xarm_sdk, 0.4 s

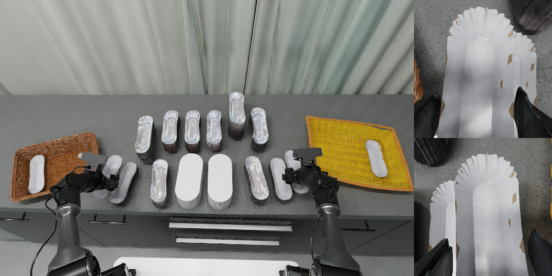R 331 -323 111, 57 3 -82, 6 -100 1, 63. L 319 353 108, 57 -11 -82, -22 -98 -2, 63. Camera -106 -21 986, 56 2 -83, 0 -100 -2
right.set_servo_cartesian([330.5, -322.6, 110.9, 179.4, -35.1, 3.8])
right.set_gripper_position(547)
left.set_servo_cartesian([318.6, 353.5, 107.5, -178.7, -35.1, -13.2])
left.set_gripper_position(550)

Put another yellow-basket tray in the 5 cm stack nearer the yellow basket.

right.set_servo_cartesian([329.6, -278.9, 82.9, 180.1, -35.1, 2.9])
right.set_gripper_position(500)
left.set_servo_cartesian([319.2, 312.0, 81.6, -179.5, -35.8, -13.0])
left.set_gripper_position(500)
